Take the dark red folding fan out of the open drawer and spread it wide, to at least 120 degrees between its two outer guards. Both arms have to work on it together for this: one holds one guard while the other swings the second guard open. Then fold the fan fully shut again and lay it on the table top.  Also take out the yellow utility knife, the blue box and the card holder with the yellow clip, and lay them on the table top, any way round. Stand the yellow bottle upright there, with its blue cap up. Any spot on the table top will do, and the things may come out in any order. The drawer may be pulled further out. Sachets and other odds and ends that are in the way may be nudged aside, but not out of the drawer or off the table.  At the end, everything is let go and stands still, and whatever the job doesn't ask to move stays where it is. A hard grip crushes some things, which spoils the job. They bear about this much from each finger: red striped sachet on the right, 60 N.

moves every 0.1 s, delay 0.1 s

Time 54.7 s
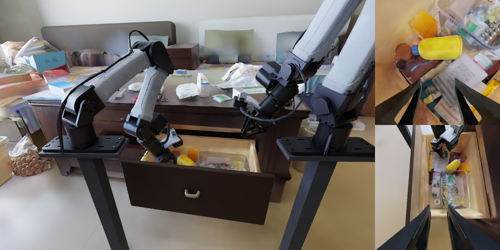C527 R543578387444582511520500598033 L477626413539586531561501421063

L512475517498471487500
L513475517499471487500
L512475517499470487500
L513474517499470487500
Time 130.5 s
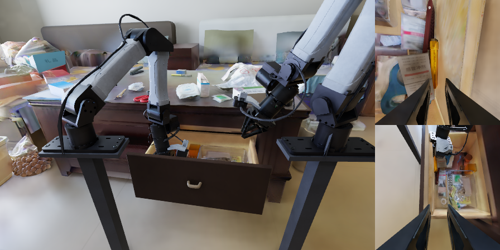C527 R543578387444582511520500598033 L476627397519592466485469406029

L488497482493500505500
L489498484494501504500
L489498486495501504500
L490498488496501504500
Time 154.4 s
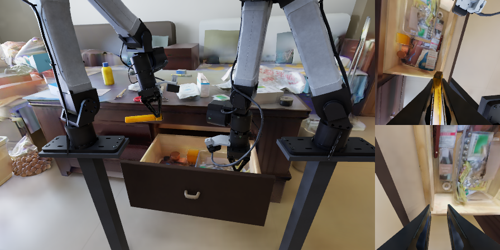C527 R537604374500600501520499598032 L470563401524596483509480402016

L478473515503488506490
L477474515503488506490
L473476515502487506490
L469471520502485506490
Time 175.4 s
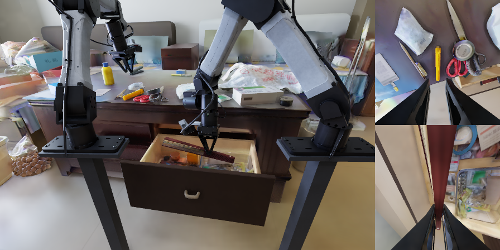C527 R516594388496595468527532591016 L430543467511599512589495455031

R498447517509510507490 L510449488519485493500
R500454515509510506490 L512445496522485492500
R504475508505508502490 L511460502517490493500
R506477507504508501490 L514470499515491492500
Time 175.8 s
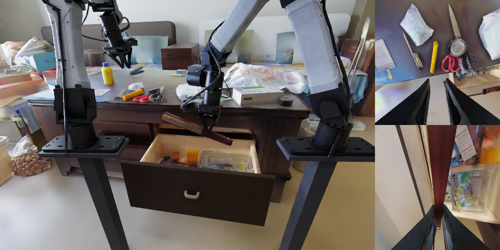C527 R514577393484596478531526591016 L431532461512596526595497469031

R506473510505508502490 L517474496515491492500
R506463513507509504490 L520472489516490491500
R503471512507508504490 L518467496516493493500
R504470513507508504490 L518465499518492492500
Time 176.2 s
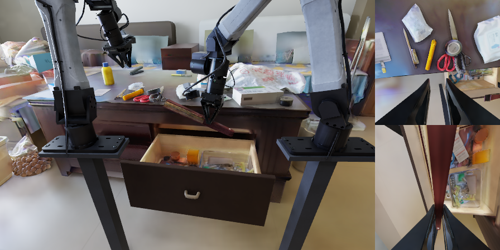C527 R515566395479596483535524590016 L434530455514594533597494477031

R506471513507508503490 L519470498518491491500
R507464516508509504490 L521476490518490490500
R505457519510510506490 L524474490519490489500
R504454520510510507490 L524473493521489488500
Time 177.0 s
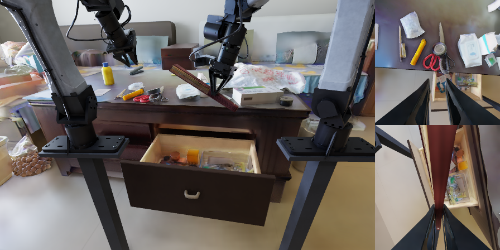C527 R520545399468595494544520588016 L445528444520583551598481492031

R502454523511510507490 L525486496520490489500
R499461522511508507490 L518481501518492491500
R499460522511508507490 L519478506520491490507
R501460521510508507490 L524480507522490489507
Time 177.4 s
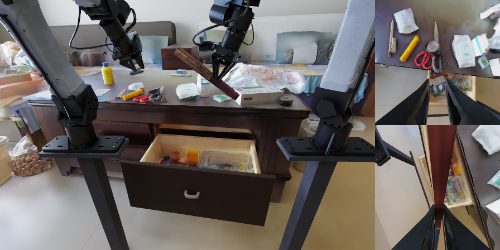C527 R521535402463593501548518586016 L451531439522578558597475497034

R502453523511510508490 L532487499522490488500
R500461521511508507490 L523482504520491490500
R500459520512508508490 L523477507521490488500
R501458520511509507490 L527476508522490487500
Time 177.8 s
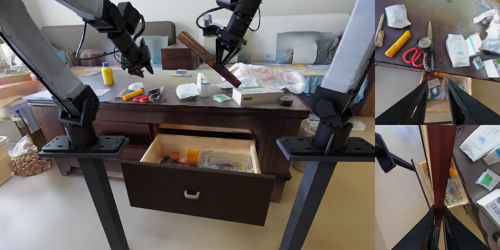C527 R523525404459591508551516584016 L460536435524572565595470499037

R502451524512510508490 L537482500522491486500
R500458522512509508490 L527478504519492487500
R501457521511508507490 L525474505520491486506
R503457520509507505490 L528473503520491485506
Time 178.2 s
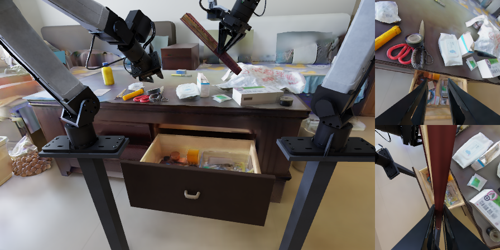C527 R525514406455588515555514582016 L469540431526565572593464498040

R503449523509507505490 L537478495520493485500
R501462522508506505490 L527478499517493487500
R498482517505504502490 L525475500517492486500
R496499514502503500490 L527473497518492484500
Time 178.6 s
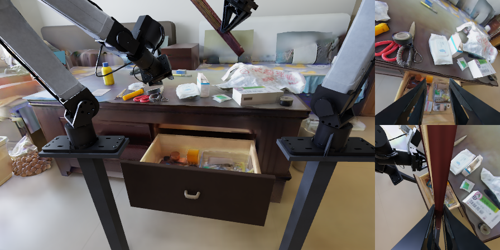C527 R527501409452585522558512581016 L479541426530556578591458495043

R494500514502502501490 L536473489519494482500
R493497516504502502490 L526475494515494484500
R492495517505502503490 L524469495515493483506
R492494517505502503490 L526464493516493481506
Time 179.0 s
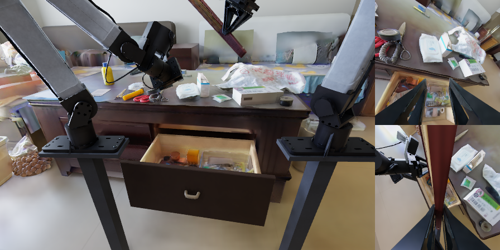C527 R528503408454587519558513580016 L489540421534545582587452490045

R493493516506502503490 L534465484517496480500
R494493513506502503490 L524470490514496482500
R496495509505502502490 L521466491513494481500
R499497506503501501490 L523461490513494480500
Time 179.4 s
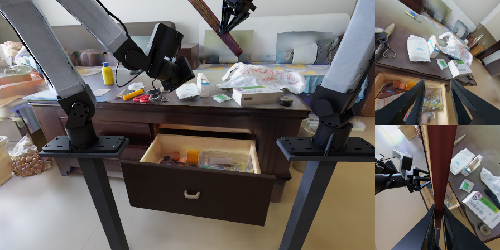C527 R526502412452585523559512580016 L498537416540533586582446483048

R500499503 L531460482514496479500
L524463488511496481500
L525457490511495480500
L528451489511495478500
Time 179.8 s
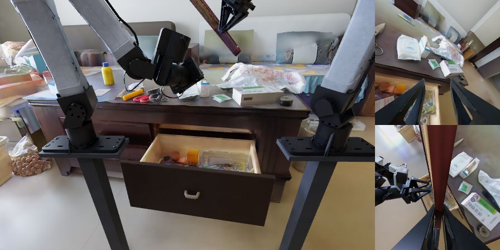C527 R526501412452584525559511580016 L506534409543523587577441477048

L535451482512497478500
L526459486509497482500
L524460487509496483500
L526458486509495482500
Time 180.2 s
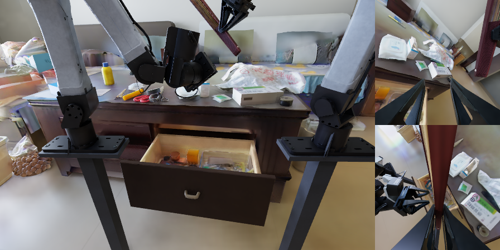C527 R526501413452584525559510580016 L515528404547511588570434471048

L531459482509496483500
L524464485507496485500
L518467489506495486500
L515470492505495487500
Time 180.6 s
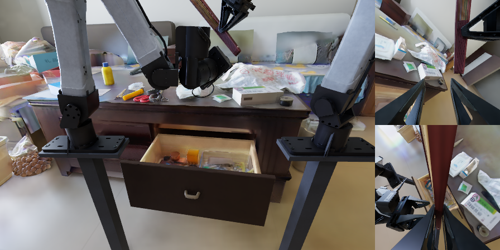C527 R526501413452584525559510580016 L525523399547501588564430467048

L516474491505496489500
L514477491504497491500
L511478492504497491500
L509479493503497492500
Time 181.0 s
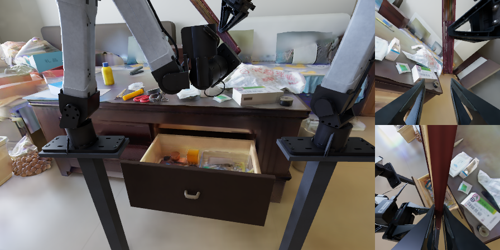C527 R526501413452584525559510580016 L530520397545495589561429465048

L508481493503497492500
L508482493502498493500
L509483493502498493500
L508484493502498494500
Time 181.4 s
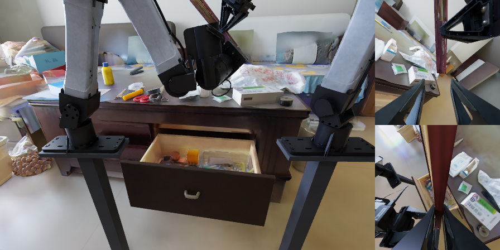C527 R526501413452584525559510580016 L532518396544492589560428464048

L506486495502498494500
L503488496501499495500
L502488497500499495500
L501488497500499495500
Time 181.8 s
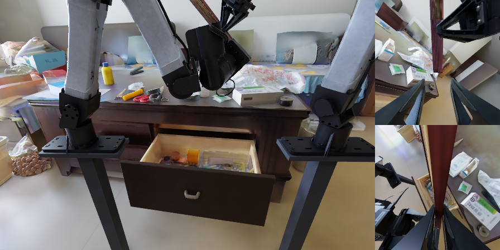C527 R526501413452584525559510580016 L533518395544491589559428464048

L501488497500499495500
L501489497500499496500
L501493497
L500496499
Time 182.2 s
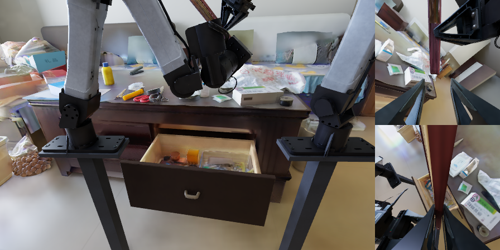C527 R526501413452584525559510580016 L533515395542489590557426465048

hold
hold
hold
R500500499497498501490 L502499512
R500501499496496502490 L504498521
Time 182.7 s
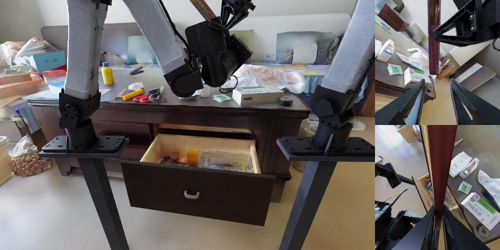C527 R526501412452584524559511580016 L533515395542489590557426465048

R499500499495495503490 L505498526
R496499499496495503490 L506499522
R494499499496494504490 L508501517500503502500
R493499498496494504490 L510501514500504502500
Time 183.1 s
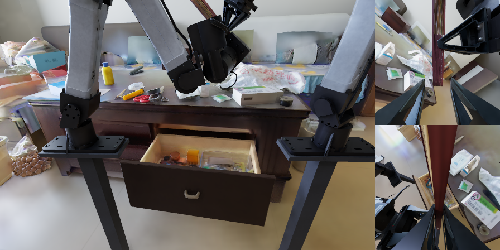C527 R527502413451585521558513580016 L533514401539488591557425466048

R494498499496494504490 L510501514500504502500
R494498499496494504490 L509502515500504502500
R494498498496494504490 L509503513500504502500
R494499498496495504490 L509503512500503502500
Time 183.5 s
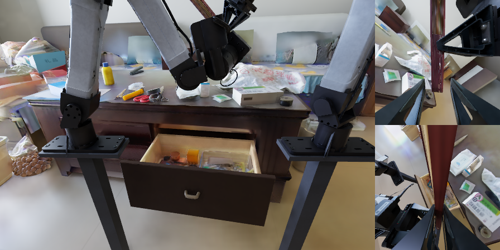C527 R527502413450584518556516581016 L534513404540488591556425466048

R494499497496495504490 L509503512500503502500
R494499498496495504490 L509505512499503502500
R494498498497496503490 L508508510499503503500
R494498498498496503490 L507509507499503504500
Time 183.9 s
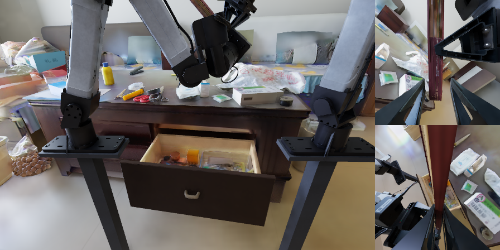C527 R527502413448584515554519582016 L535511407539487591555424465048

R495499498498497502490 L507509505499503504500
R496499498499498501490 L506509505499503503500
R498500499 L506508505499503503500
L505508505499503503500
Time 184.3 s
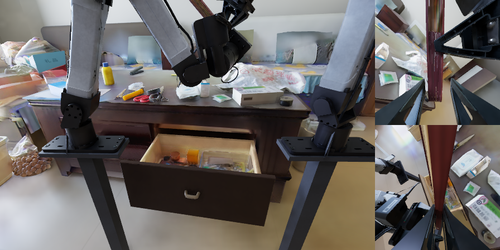C527 R526502413446583512552521583016 L536512407540488591555425465048

L505507504499502502500
L503505502
L502503500
L501503500
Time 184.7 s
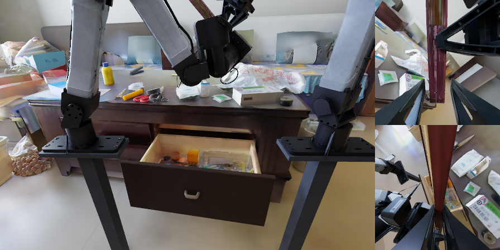C527 R526502413446583512551521583016 L537513408542489590556425465048

hold
hold
hold
L499498500
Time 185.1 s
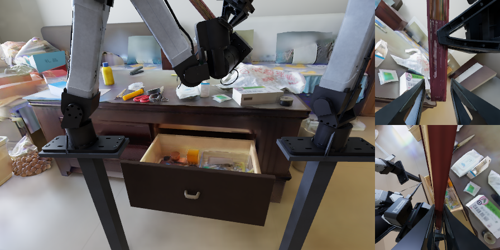C527 R526502413446583512551521583016 L537514408543490590556425464048

L499498500
L499498500
L499498500
L499498500
L499498500
L499498500501499500492
L499498500501499500492
L499499501501499500485
L499499500500500500485
L499499500500500500485
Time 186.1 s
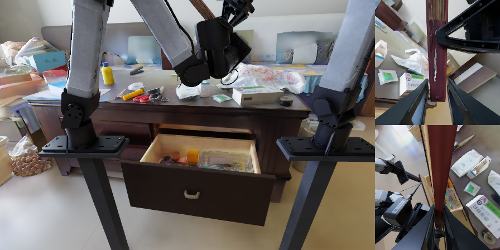C527 R526502413446583512551521583016 L537514408543489590557426464029

L499499500500500500485
L499499500500500500486
L499499500500500500487
L499499500500500500492
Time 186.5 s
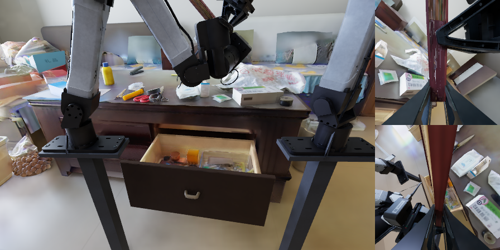C527 R526502413446583512551521583016 L537514408543489590557426464021

L499499500500500500492
L499499500500500500492
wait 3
R500500500500500500515
R500500500500500500515
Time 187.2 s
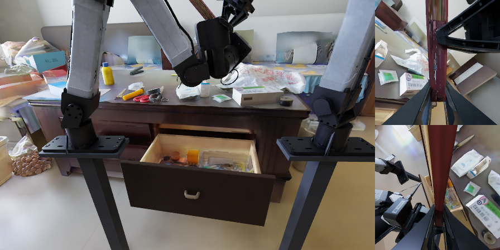C527 R526502413446583512551521583016 L537514408543489590557426464021

R500500501500500500513
hold
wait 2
R502497498503503501500
R505493497507505502500
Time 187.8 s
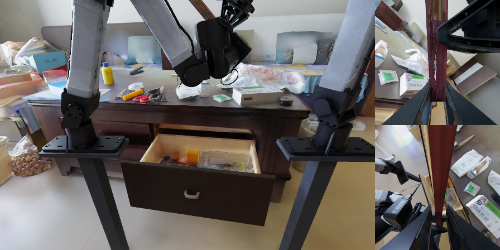C527 R526502413446583512552521583029 L537514408543489590557426464021

R507490496511508503500
R508483497515509504500
R506480499516510504500
R504481501516510504500
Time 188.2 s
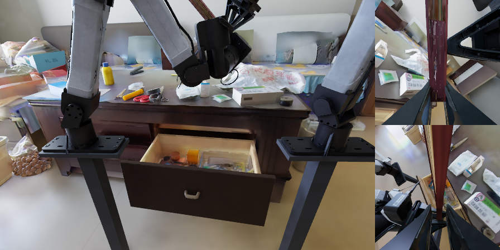C527 R529500409446581524557515581029 L537514408543489590557426464021

R500487504516512500500
R497492506516514495500
R495493507516516493480
R497493510517518492480
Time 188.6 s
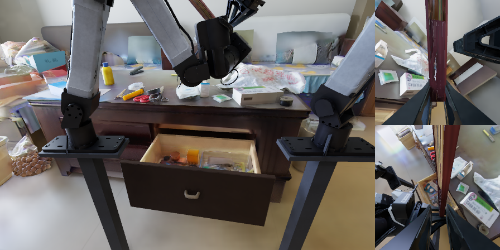C527 R528498407451579537563503578020 L537514408543490590557426464021

R502493512514516495489
R505491512511512498500
R506490512508509500500
R503490509506506502500
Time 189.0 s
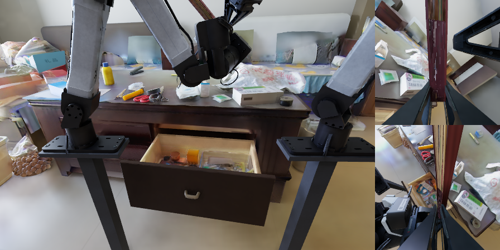C527 R528499408461579547570492571009 L537514408543490590557426464021

R501490507505504502500
R499490506505503503500
R499491504504502502500
R499493503503501502500
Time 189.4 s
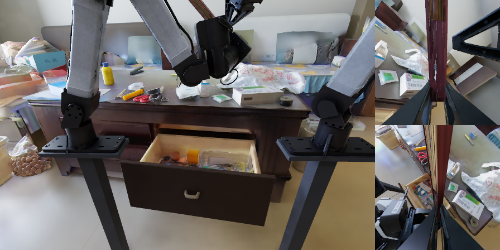C527 R529498410462578550572491569009 L537514408543489590557426464021

R499495501
R498497500
R499498500
hold
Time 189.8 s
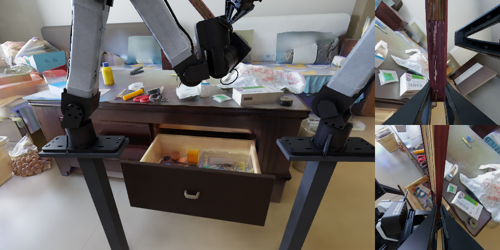C527 R528497410462577551572490568009 L537514408543489590557426464021

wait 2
R496500501499502502500
R493501503498504503500
R492501503498504503500
R492504504499503502500
R493506506
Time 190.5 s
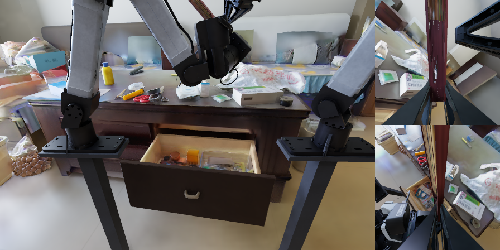C527 R527496410460576552574493567009 L537514408543489590557426464021

R492509507
R492513507
R493515506498501498500
R495515505497500497500
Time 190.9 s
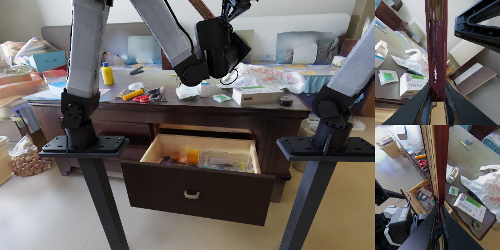C527 R525495411459574554575494566009 L537514408543489590557426464021

R497516503497500496500
R498516502497500496500
R499515502497500497500
R499514502497500497500
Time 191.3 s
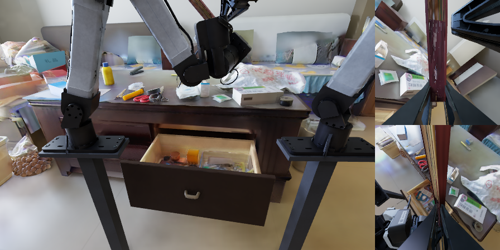C527 R525496411459574553575494566009 L537514408543489590557426464021

R499513502497500497500
R499509501498500498500
R500505500
R501503500
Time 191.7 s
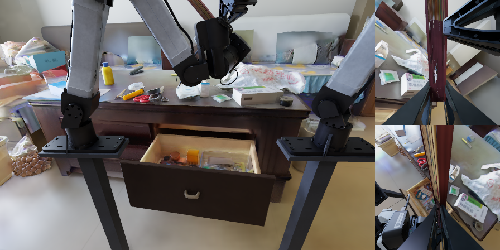C527 R524499412461576552575494566009 L537514408542490590557426465021

R501503499
R501503499
R501502499
R501502499 L501498499
R501502499 L501498499
R501502499 L501498499
R501502499 L501498499
R501502499
R501502499
R501502499
R501502499
R502502501497503501500
R504502503495506502500
R507503506490512505500
R510504510486517507500
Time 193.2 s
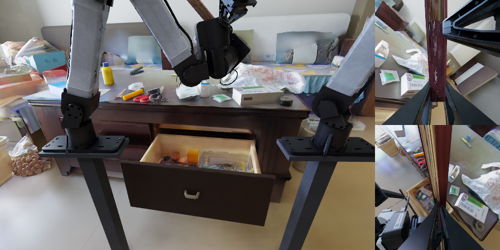C527 R525499413461576552577496563009 L537515409542490590558426465021

R512503511484520509500
R516504512483522509500 L501498499
R520505513482524509500 L502498497
R522507513482526508500 L501498497
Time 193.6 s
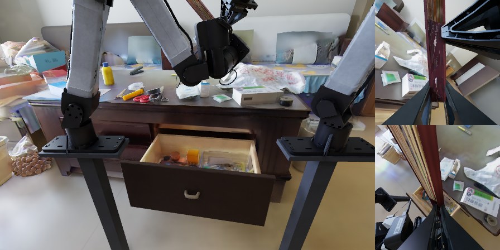C527 R526500415460579546585514550009 L536515409542490590558427465021

R523508511482526508500 L501498498
R524509510482526508500 L501498498
R525511510481526508500 L500497498
R526512509481526508500 L499497499
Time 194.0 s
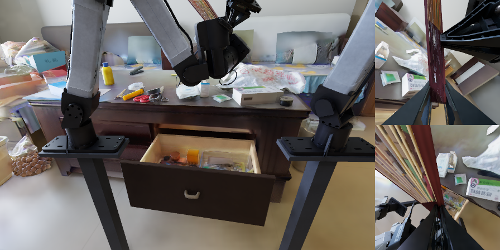C527 R530501418458581541590532529009 L537515409543490590559427464021

R526514507481526507500 L499498499500499497490
R526514505480525507500 L499498499500499497490
R527516503480526507500 L498498500500499497490
R528518503480526506500 L498498501500498497490
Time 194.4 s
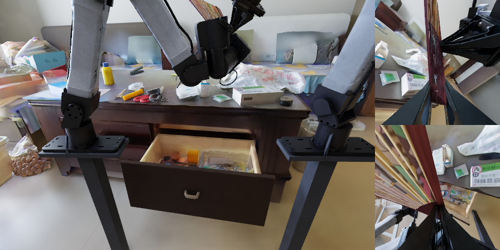C527 R534503419455582535588546505009 L537515408544490589558427464021

R529520502480527505500 L498498501500498497490
R529522500480527505500 L498498502500498497490
R529523498480527505500 L497497502500498497490
R529522496480527505500 L497496503500498497490
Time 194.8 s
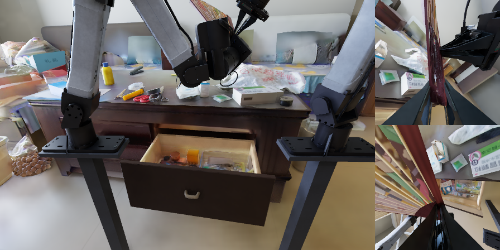C527 R538506420452582531581555480009 L538516408544491589559428463021

R528520493480527505500 L496493503500498496490
R526520491480526506500 L496493503500498496490
R525520488480526506500 L497494503500499497490
R524520486480526506500 L497495503500499497490
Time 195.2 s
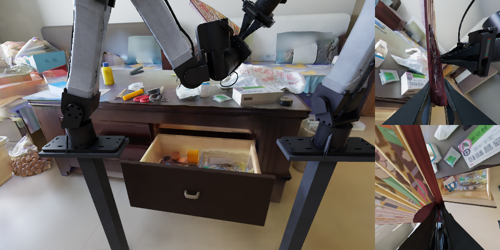C527 R543509420449581530567559455009 L538515408544490589558427463021

R521520483479525506500 L498496503
R520520481477525506500 L498496502
R518521478476525506500 L499497502
R516521476475524506500 L500498501
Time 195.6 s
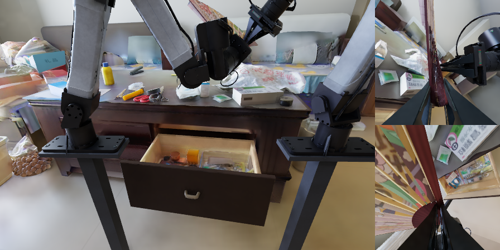C527 R546513419447580530549557434009 L537515408543489590557427464021

R515520474475524506500
R513520472475524507500
R511519470475523508500
R509518469475521508500
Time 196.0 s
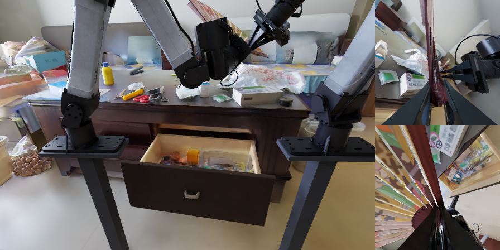C527 R549516416446579530528550418009 L537515408543489590557426464021

R506515472478516505500
R504510475481514505500 L503500500
R501501482487512506500 L505508498499503506490
R500497485490512507500 L506518498499503511490
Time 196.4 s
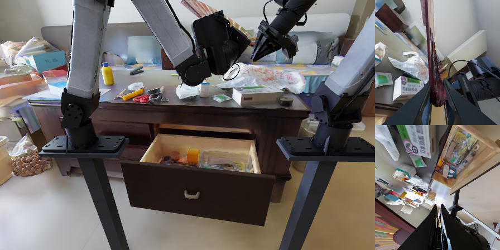C527 R551523410448583521514533406009 L535509409538484591549420465021

R499494486493511507500 L507522498499503512490
R498493487493510507500 L507523498499503513490
R498492487494510507500 L505522498499502513490
R498492490495507506500 L504521499499501512490
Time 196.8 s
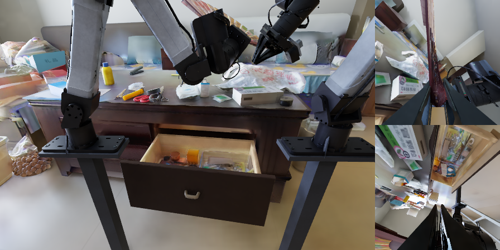C527 R552524407447582520503526404009 L537509408541485590550421464021

R498491492497505505500 L502518499499500510490
R498490495498503504500 L501513500499500507490
R498490495499502504500 L501509500499500504490
R498490495500501504500 L500505500
